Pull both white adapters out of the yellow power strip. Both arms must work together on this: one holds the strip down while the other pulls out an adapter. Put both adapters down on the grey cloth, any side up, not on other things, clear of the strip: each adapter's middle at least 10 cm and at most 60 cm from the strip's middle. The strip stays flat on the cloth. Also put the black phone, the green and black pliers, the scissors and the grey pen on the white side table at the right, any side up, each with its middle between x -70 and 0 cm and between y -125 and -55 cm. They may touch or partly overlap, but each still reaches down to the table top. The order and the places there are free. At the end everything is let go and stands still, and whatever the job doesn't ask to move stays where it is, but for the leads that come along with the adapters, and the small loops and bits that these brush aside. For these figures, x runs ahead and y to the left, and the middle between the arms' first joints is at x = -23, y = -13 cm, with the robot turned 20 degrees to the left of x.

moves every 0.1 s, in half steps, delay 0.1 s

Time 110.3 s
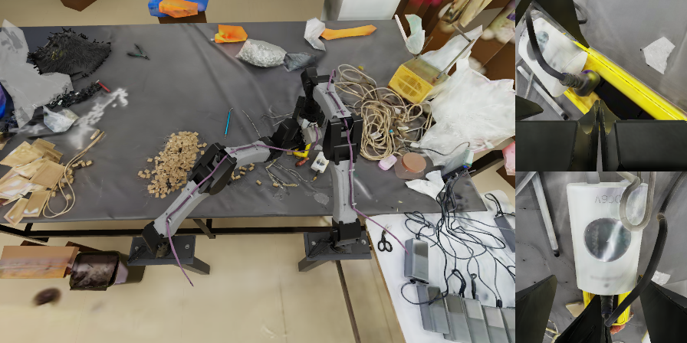C563 R553718415509598520593499464078 L552720401574541553533546418000

R511510491494500505500 L492534497494500505500
R511508491494500505500 L492534497494500505500
R511508489494500505500 L491534495494500505500
R511508491494500505500 L491534495494500505500
R511508489494500505500 L492534497494500505500
R511508491494500505500 L492534497494500505500
R511508489494500505500 L491534495494500505500
R511508491494500505500 L491534495494500505500
R511508489494500505500 L491534495494500505500
R511508491494500505500 L491534495494500505500
R511508489494500505500 L491534495494500505500
R511508491494500505500 L491534495494500505500
R511508489494500505500 L491534495494500505500
R511508491494500505500 L491532495496500504500
R511508489494500505500 L491532495496500504500
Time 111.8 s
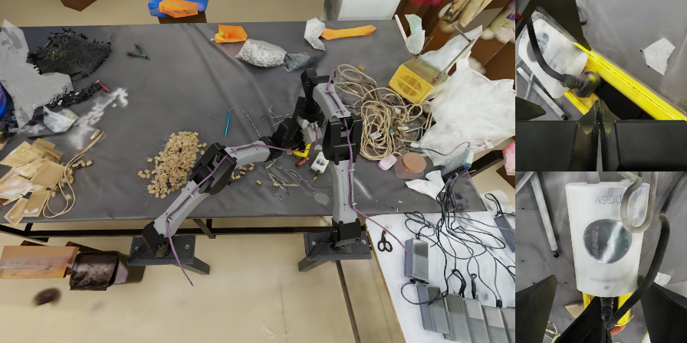C563 R553718415509598520593498464078 L552720401575540553533546418000

R511508491494500505500 L491534495494500505500
R511508489494500505500 L491534495495500507500
R511508491494500505500 L491532493495500507500
R511508489494500505460 L491532493495500507500
R511508491494500505460 L491532493493500507500
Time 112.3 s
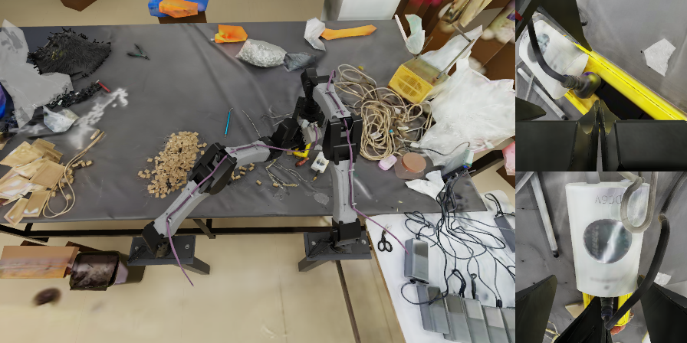C563 R554718415510598520593498464069 L552720401575540553533546418000

R507508489495500507460 L486558485489500511500
R501508490495500507460 L479582478484500516500
R502490496501500506460 L475600475482500518500
R500472504507500505460 L470616469478500523500
R501454508513500507490 L470616469478500523500
